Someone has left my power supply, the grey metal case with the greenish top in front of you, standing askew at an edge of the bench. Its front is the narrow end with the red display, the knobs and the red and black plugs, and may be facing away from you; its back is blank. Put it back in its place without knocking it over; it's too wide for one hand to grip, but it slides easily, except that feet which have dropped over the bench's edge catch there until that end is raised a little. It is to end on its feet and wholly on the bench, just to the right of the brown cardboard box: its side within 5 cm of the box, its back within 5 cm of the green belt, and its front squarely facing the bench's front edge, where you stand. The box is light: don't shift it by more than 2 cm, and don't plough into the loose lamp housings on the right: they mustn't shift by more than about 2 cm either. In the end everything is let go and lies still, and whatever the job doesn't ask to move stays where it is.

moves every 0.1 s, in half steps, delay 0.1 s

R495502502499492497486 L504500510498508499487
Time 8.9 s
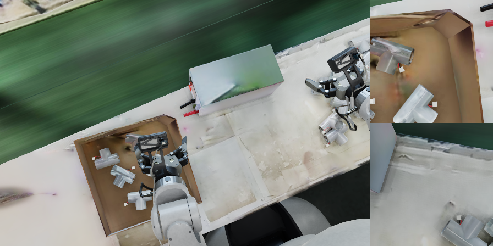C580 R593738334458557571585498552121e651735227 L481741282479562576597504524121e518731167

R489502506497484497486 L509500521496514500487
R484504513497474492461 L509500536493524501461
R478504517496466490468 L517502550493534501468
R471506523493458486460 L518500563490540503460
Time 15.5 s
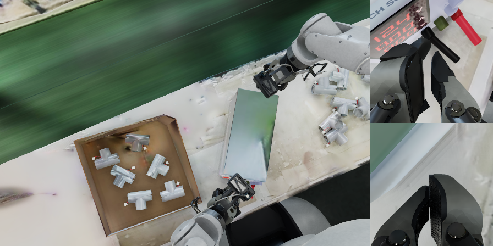C580 R557762325451582471448499586000e638668296 L534762248554571545565499424000e475701148

R592490492499536508500 L386492536501538503500
R597490472499542508500e640460474 L385490555502544501500
R577492432494540509533e636470462 L417492579504536501532
R553492411496540509533 L452496586504528501532
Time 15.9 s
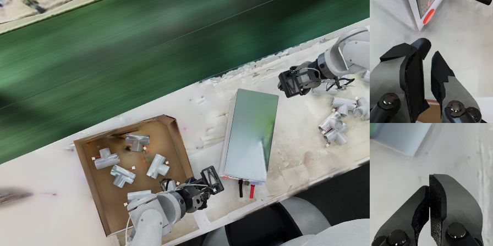C580 R573761321440579486474497596008e660664293 L514760257565571529541500409008e467695163

R517496393496538511540 L477502579501532503540e444410654
R497498391496538511540 L482502583500534504538e465400671
R473500390496536511540 L503504605500542504540e500398714
R464506391494536509540 L516506625500552506540e547402747
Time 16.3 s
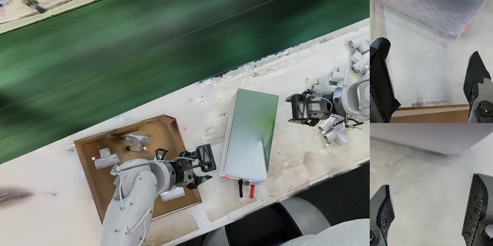C580 R573760302433574505503496600069e674665287 L516761270572568516523500403067e463684192

R462508403495530507540e498544499 L521508625500552511540e584422741
R459506414495524507538e485548505 L518504617501548513540e615450706
R466504439495518507523 L517502580503532510526e600478631
R474502453496510505509 L519506544501518507511
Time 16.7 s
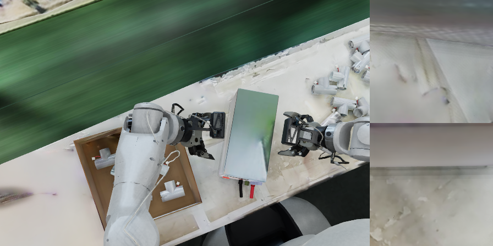C580 R566762286432571516522499597119e674671287 L523761290572569495492501400119e475675225

R487500480 L506508517500508504500
R494498489 L503502510
L497502501
hold
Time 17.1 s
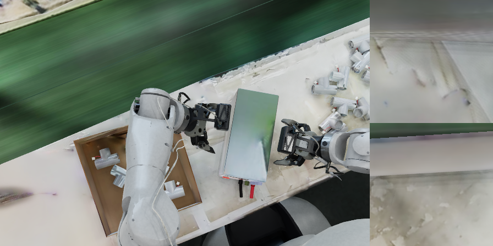C580 R564762284432571517524500597120e672674287 L523762293570571493489501401120e481675231

hold
hold
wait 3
R490500504 L511500500
R479500509 L522500500
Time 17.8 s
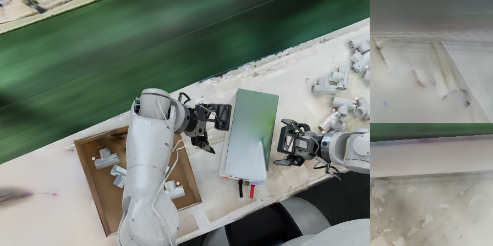C580 R563762284431571517524500597120e671674288 L524763292570571493489501401120e481674231

R470500511 L534498496
R468500509 L537498493e503480508
R467494506 L538490492e503470510
R467488506 L530486490
